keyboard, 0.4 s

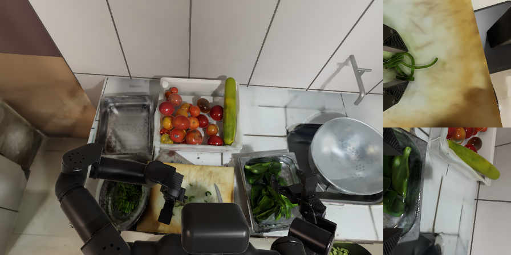R 409 1036 349, -15 56 82, 98 -2 19, 103. L -52 1164 250, 0 100 0, -96 0 28, 46. Camera 1186, 1 88 48, 100 -2 0

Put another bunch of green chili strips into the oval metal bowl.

L> r4 x1
